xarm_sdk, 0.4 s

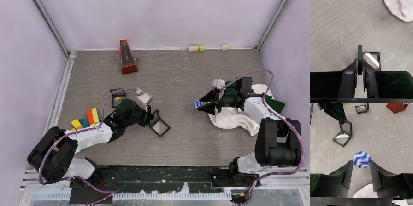R 299 -174 130, 23 94 -27, 97 -24 -1, 42. L 270 53 83, 58 -67 -47, -69 -71 17, 10. Camera -168 9 951, 50 3 -87, 0 -100 -3
right.set_servo_cartesian([299.0, -174.2, 130.4, -178.4, -74.4, 74.7])
right.set_gripper_position(412)
left.set_servo_cartesian([270.3, 52.8, 83.0, 160.6, -60.2, -27.1])
left.set_gripper_position(98)

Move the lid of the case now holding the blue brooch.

right.set_servo_cartesian([298.8, -173.9, 130.2, -178.3, -74.3, 74.7])
right.set_gripper_position(374)
left.set_servo_cartesian([267.4, 39.8, 84.4, 189.0, -63.3, -52.2])
left.set_gripper_position(44)
